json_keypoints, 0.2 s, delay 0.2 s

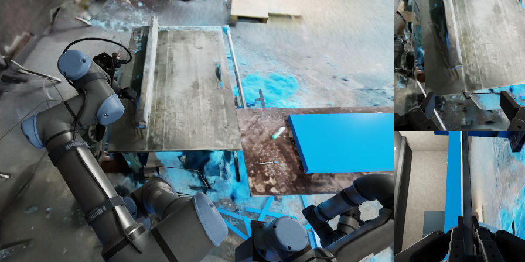R 286 -749 666, 89 -45 0, -1 0 -100, 13. L 375 360 1088, 46 -2 -89, 1 -100 2, 88. Camera -179 24 1732, 56 4 -83, 10 -99 2
{"right": {"points": [178.9, -694.5, 666.3, 286.1, -748.6, 682.5, 285.9, -748.7, 649.2]}, "left": {"points": [319.8, 361.7, 1194.7, 375.5, 305.8, 1089.6, 374.8, 413.3, 1087.0]}}

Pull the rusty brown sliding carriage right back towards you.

{"right": {"points": [175.8, -694.5, 666.3, 282.8, -748.9, 675.9, 282.7, -749.0, 655.9]}, "left": {"points": [319.8, 361.7, 1194.8, 375.5, 305.8, 1089.6, 374.8, 413.3, 1087.1]}}
